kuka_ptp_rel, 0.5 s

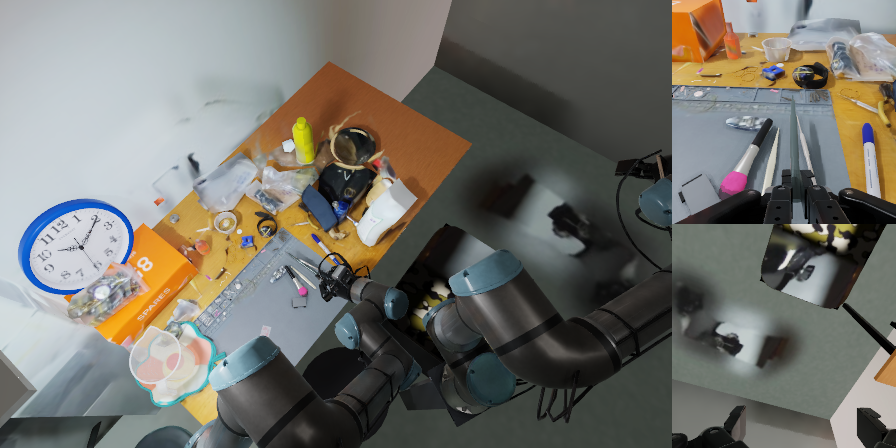R joints 2 -95 93 -106 -70 -41, 241 -821 413, 35 -28 -89, 68 73 4, 88. L joints 17 -62 114 -128 -41 71, 463 -71 50, 68 37 -63, 49 -87 0, 10. Camera 95 60 1266, 38 -19 -91, -44 -90 0

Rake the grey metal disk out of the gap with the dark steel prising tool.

L: PTP_REL {A1 -0.05, A2 2.38, A3 0.35, A4 -2.66, A5 -0.01, A6 -0.08}
L: GRIP(0.0)
